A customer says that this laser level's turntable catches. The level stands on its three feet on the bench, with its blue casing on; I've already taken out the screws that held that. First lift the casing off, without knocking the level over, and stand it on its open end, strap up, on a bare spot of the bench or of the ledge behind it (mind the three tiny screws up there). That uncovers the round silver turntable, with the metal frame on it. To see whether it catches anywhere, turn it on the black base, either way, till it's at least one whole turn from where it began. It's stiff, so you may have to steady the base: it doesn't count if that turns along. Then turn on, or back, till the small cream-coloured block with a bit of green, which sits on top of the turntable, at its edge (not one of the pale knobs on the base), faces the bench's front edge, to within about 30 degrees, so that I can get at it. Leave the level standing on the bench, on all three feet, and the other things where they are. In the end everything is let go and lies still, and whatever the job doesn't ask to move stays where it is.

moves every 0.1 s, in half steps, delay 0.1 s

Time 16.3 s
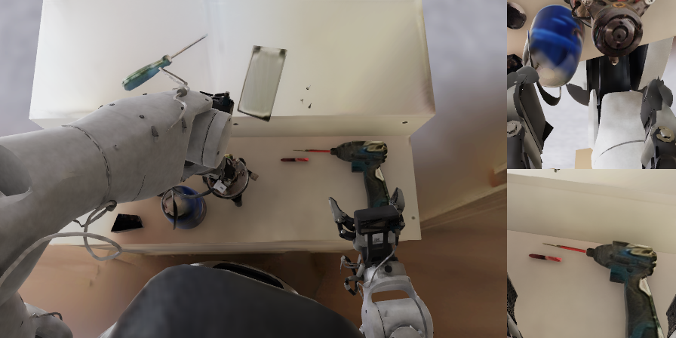C577 R552699286491518598599494510121e527700156 L478694291498600501597502474074e446571255

R428538496500492500500 L516498517500512500500
R454524497 L513498512500508500500
R456526497500494500500 L511500512502508500500
R447530499502494500500 L513500512502512500500
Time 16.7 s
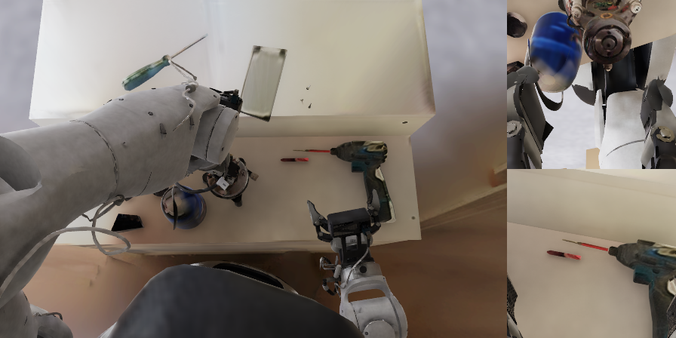C577 R542704286488517598599492514121e525698152 L480694293498600501595502468074e447572257

R438538496500492500500 L513498514502512500500
R438540496502492498500 L513498516502514500500
R436544497502492498500 L513498516502516500500
R452534495500494500500 L511498512502510500500
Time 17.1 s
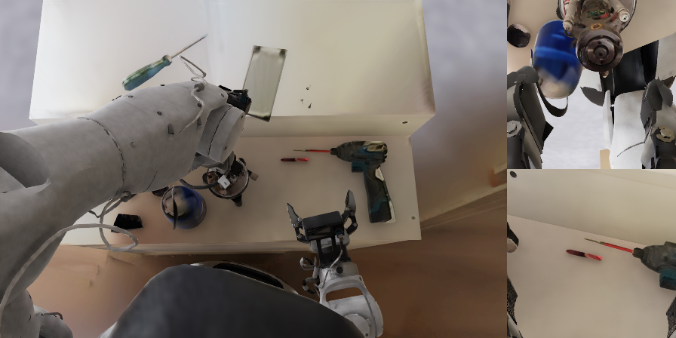C577 R531710286484515598598490518121e525696150 L482694295499600501591502459074e448573257

R456530497502492498500 L510498510502512500500
R453534497503490495500 L513498512500518500500
R451542498502490498500 L513498514500518500500
R455538499502490498500 L513498514502518500500
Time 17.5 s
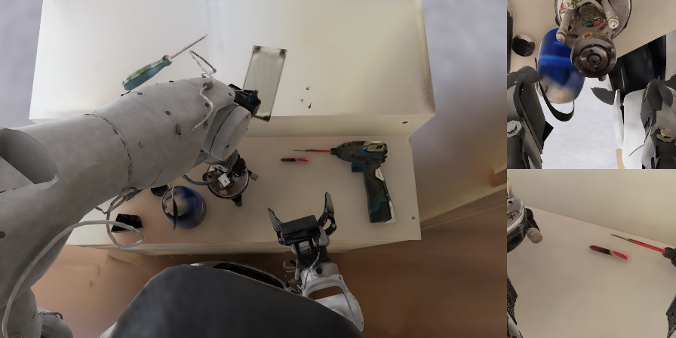C577 R522717285479514597597488523121e526696149 L483694296499600501587502450074e449574258

R461534500503490495500 L508498509502510500500
R465530499503490495500 L506498507
R469528498504490497500 L503498505
R473526499504490497500 L503498505
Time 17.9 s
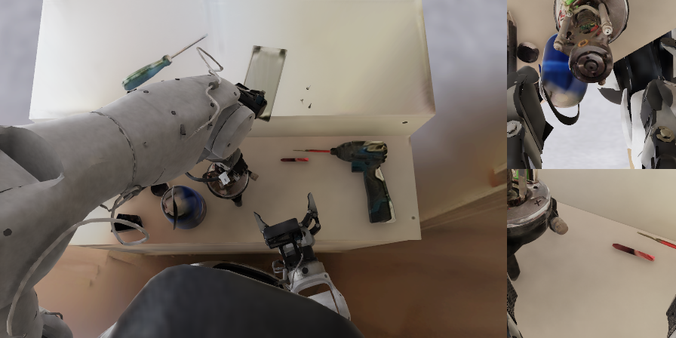C577 R515723285473512595595486529121e529697150 L484695297499600501584502445074e450574259

R478524500503490495500 L501498506
R480520500503490495500 L501498506
R482518500503490495500 L501498504
R484518499503490495500
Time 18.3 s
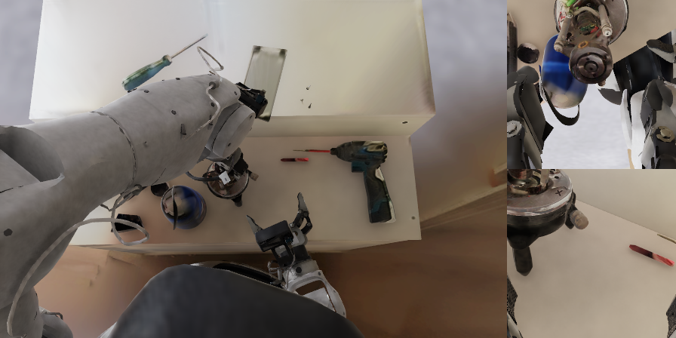C577 R510728285467510594592482535121e532698151 L484694297499600501584502445074e450574259

R490510500504492497500
R492510500
R490510500
R492510500
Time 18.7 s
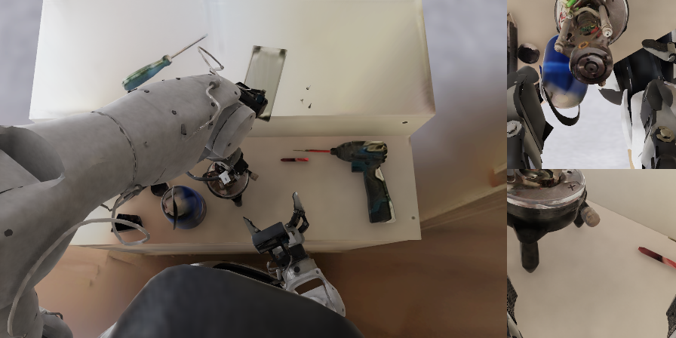C577 R508730285463509592590480538121e534699152 L484694297499600502584502445074e450574259

R492506502
R492508502
R492506502
R494506501
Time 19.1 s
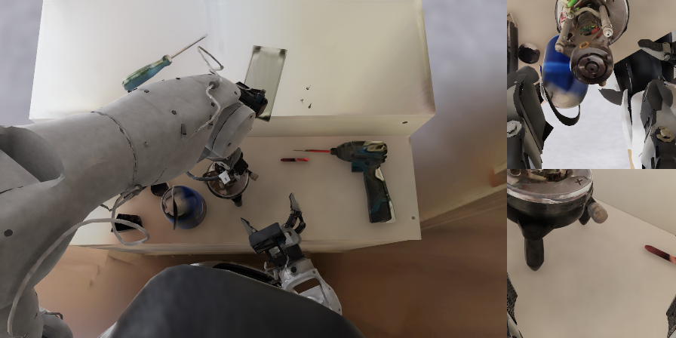C577 R507732285463509592590480538121e534700153 L484694297499600502584502445074e450574259

R492504502
R494504501
hold
hold
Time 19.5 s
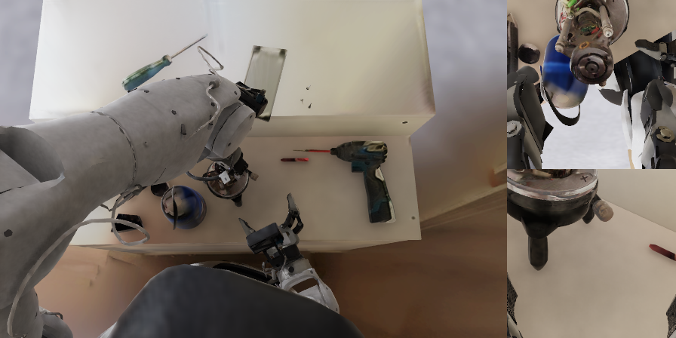C577 R506733285463510592590480539121e533700153 L484694297499600502584502445074e450574259

hold
R487508517 L500520502
R478514531 L502534502
R476514531 L500538498
R481510528 L500530498
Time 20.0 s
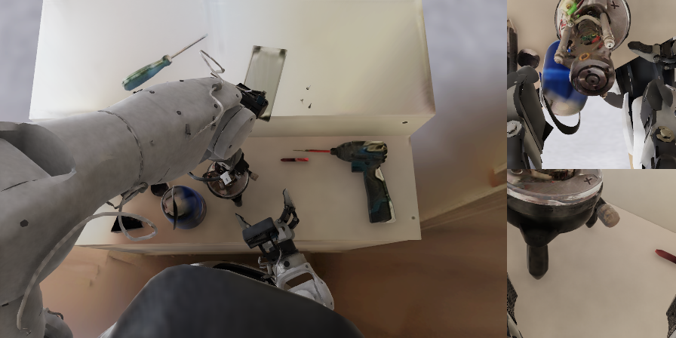C577 R503735289463509592590480538121e532701157 L485698298499600502584502445074e451576260

R484508524 L498524498
R488504519 L499522496
R491504514 L500518498
R492504512 L500514498e493508516
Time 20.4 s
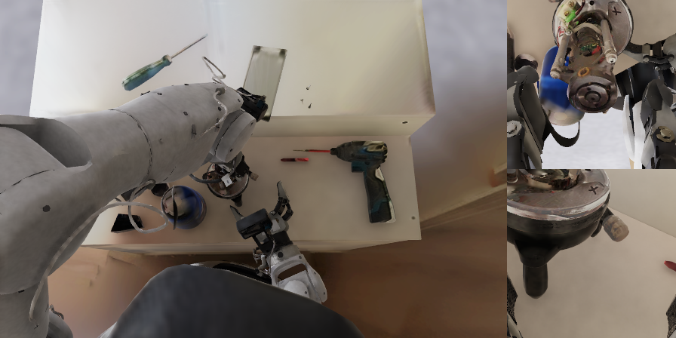C577 R500736293463509592590480538121e531703161 L485702298499600502584502445074e452578263

R496502509 L498510498e489506515
R494502509 L501510496
R494502509 L501510496
R492502512 L501512496
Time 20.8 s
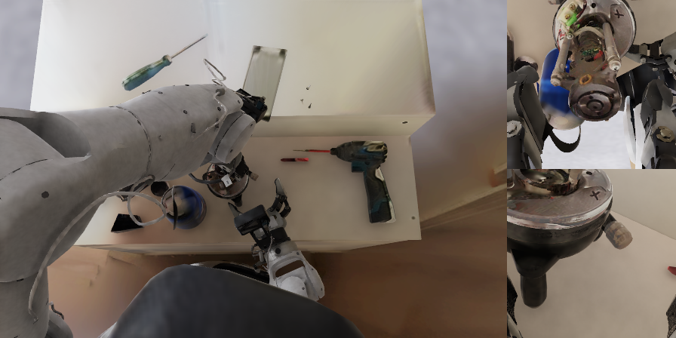C577 R499737295463509592590480538121e530704163 L484704298499600502584502445074e452579265

R496502509 L501510496
R497500505 L501506496500500500460
L500504498500500500460
L499504496498500500460
